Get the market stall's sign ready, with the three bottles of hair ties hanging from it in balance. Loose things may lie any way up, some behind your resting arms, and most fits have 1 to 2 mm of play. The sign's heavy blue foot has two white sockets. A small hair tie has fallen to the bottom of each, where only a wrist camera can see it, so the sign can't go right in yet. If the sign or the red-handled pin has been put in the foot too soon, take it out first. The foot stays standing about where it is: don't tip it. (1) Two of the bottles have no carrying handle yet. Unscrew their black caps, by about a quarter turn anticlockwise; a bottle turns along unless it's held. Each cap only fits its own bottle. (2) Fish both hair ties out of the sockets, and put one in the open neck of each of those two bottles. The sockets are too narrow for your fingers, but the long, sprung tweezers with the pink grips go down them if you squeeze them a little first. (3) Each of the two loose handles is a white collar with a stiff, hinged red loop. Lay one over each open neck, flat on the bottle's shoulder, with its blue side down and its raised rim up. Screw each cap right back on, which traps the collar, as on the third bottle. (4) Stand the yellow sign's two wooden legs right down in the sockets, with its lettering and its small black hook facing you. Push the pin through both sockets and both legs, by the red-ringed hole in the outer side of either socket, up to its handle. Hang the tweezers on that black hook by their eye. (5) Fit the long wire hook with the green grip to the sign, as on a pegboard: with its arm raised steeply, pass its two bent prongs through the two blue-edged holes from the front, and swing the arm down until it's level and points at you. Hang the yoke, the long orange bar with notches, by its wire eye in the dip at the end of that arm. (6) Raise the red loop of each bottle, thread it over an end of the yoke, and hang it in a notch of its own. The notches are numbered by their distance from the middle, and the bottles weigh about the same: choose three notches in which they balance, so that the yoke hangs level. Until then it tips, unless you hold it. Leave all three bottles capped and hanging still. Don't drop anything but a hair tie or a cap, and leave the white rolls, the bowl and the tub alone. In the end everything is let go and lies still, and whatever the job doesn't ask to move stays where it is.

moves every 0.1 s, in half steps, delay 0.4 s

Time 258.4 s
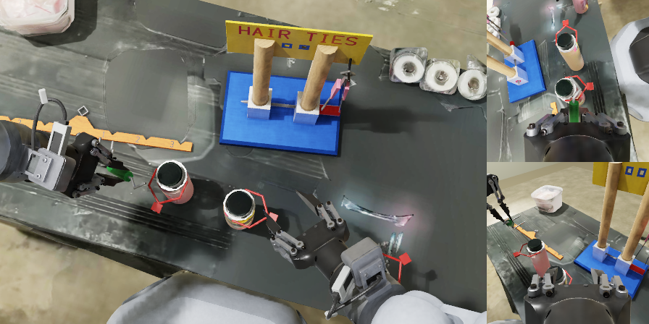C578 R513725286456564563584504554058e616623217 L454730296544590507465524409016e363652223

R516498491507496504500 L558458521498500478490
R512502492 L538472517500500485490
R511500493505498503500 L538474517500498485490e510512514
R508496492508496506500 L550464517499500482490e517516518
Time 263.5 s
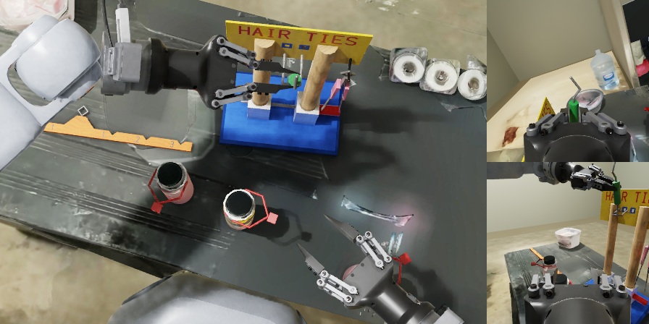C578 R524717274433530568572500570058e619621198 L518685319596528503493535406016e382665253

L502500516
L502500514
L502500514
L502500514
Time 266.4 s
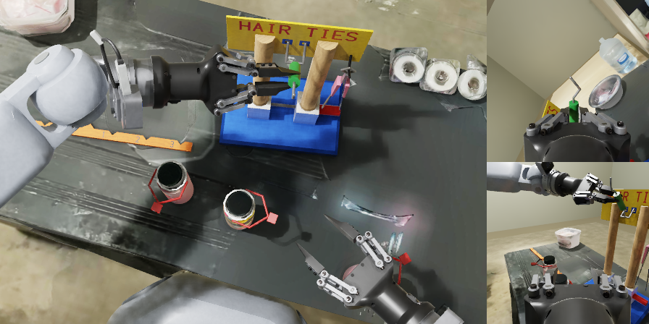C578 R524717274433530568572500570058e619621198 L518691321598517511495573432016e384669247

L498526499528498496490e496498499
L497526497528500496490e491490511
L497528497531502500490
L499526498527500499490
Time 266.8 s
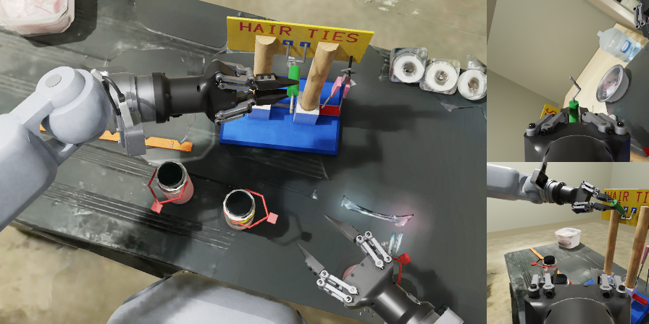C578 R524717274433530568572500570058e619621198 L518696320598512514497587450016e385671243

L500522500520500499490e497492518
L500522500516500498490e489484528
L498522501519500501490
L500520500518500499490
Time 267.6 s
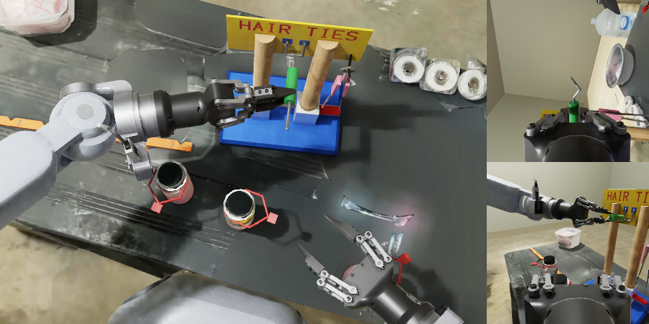C578 R524717274433530568572500570058e619621198 L518703320598502517501599485016e385670247

L498506501
L498506501
L498506501
L498506501
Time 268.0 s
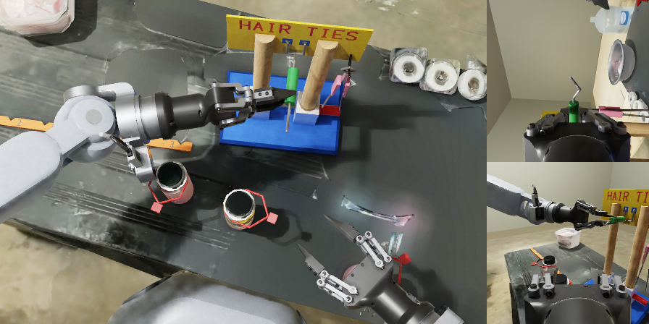C578 R524717274433530568572500570058e619621198 L518705320599499517503600492016e385669250

L498506501
L498504499
L498504499
L498504501
L498504501
L498504501
L498504499
L498504499
L498504501
L498504501
L498504501
L498504499
L498504499
hold
L500502500500500500521
L501500502500500500521
L500498500500500500518
L501492498499502498505e491486519
L473494493498500499500e469470515
L445498490499500502500
L432504486497500503500
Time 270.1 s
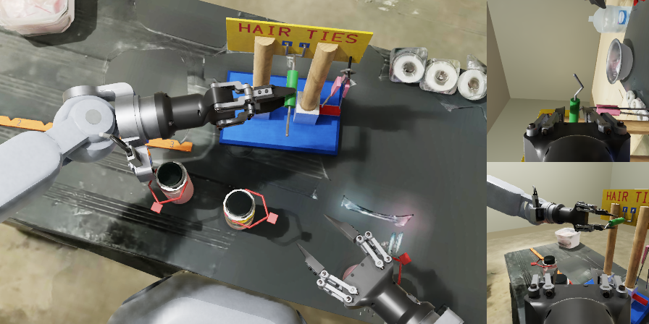C578 R524717274433530568572500570058e619621198 L518706321598500518502600492033e385668250

L463498487
L465506495490496503500
L452516499483494507500e463462502
L438526501482494509500e458454505
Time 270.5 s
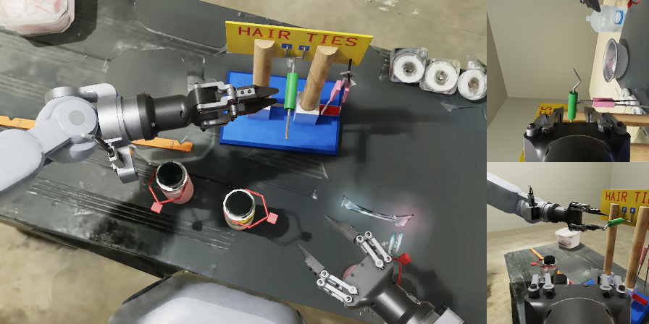C578 R524717274433530568572500570058e619621198 L510707320598502518500600491035e379663252

L444528501482494511500
L448528500480492510500
L452526499482494509500
L451528501480494510500
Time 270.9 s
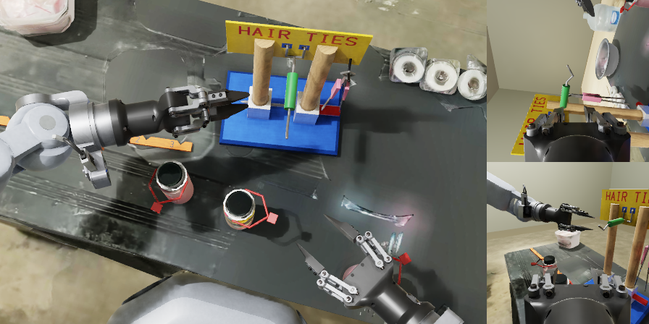C578 R524717274433530568572500570058e619621198 L499711320597508521496598482035e372657250

L447528504480492510500
L451526501482494509500e479466508
L452526501480494510500e480466512
L447530504480492510500
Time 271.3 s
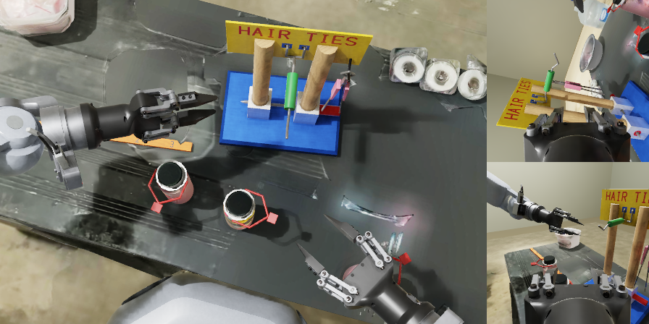C578 R524717274433530568572500570058e619621198 L489718321595519525489595470035e367651250

L452528505482494509500
L451532503480494510500
L447532504480492512500
L450528506482492511500
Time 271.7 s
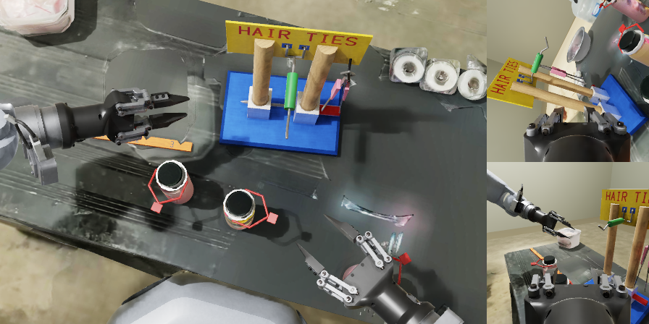C578 R524717274433530568572500570058e619621198 L476725323591532527484587453035e362644250

L450528508482492509500
L448532508480492510500
L450530508482492509500
L450528508482492509500e497484513
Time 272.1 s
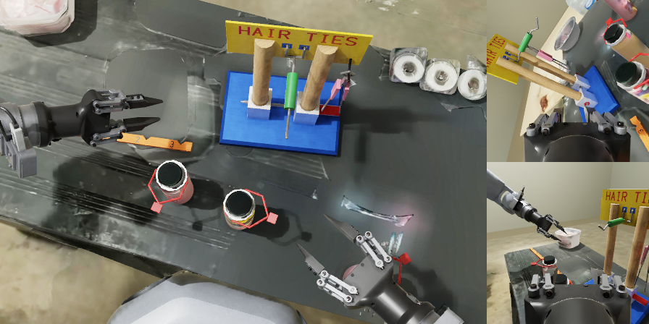C578 R524717274433530568572500570058e619621198 L464733324586543526479577440035e360640251

L448532506480492512500e498486515
L449528510482494511500
L451528509482494509500
L447532510480492510500
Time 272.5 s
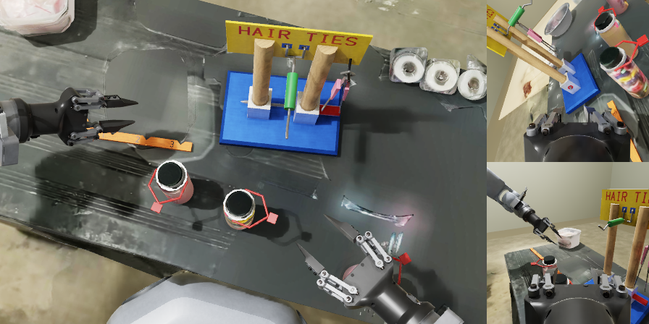C578 R524717274433530568572500570058e619621198 L454739325581553525478568430035e358637251

L451530511482492509500
L453530511482492511500
L449532510480490512500
L453530511482492509500
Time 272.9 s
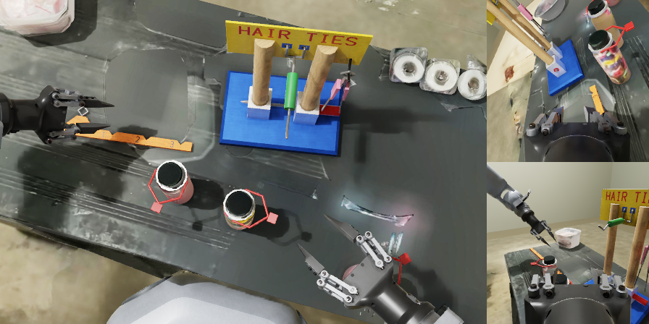C578 R524717274433530568572500570058e619621198 L441747326574564520476553418035e358635254

L453532511482492509500
L449532512480492510500
L451530511482492511500
L450532516484490511500
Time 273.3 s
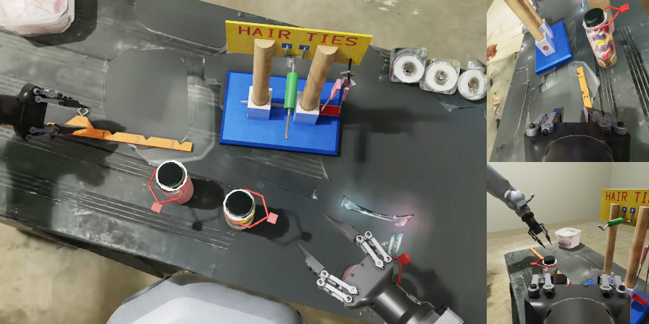C578 R524717274433530568572500570058e619621198 L429755327567573514478538410035e360636256

L453532511482492509500
L456530512484492509500
L475516513491494505500
L482514509493496504500
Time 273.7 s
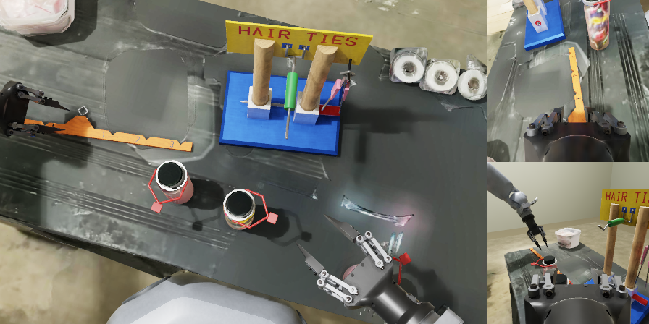C578 R524717274433530568572500570058e619621198 L417762328560580507480523405035e363639259

L483514507491496505500
L484514509493496504500
L488510510494496502500
L491508507494498502500
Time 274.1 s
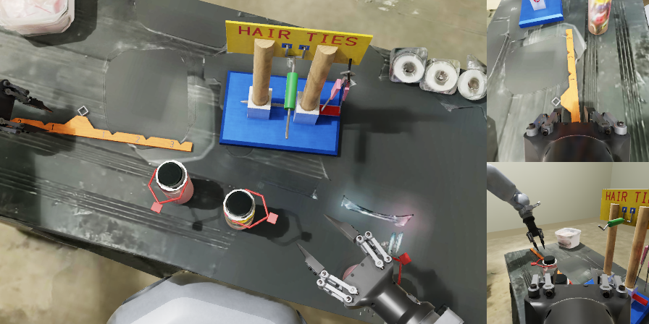C578 R524717274433530568572500570058e619621198 L409767329554584500484511402035e368643263

L496506507
L496506507498498501500
L495508504496498501500
L497506505496498501500
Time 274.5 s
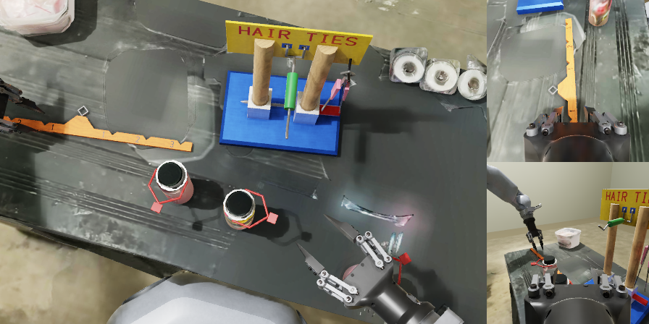C578 R524717274433530568572500570058e619621198 L404770330551586497486505401035e371646266

L502504506
L505500505
L509498504
L511498503
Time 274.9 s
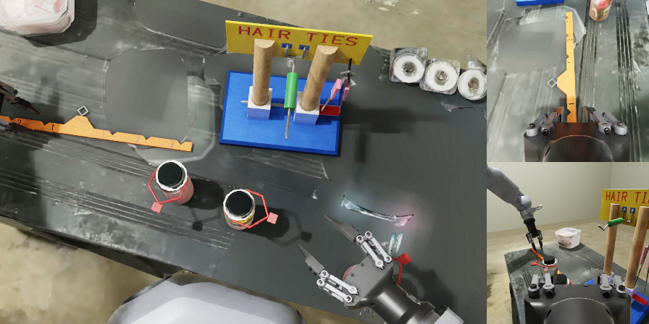C578 R524717274433530568572500570058e619621198 L401772330550586495487502401035e373647267

L511498503
L511498503
L509498504
L507498502
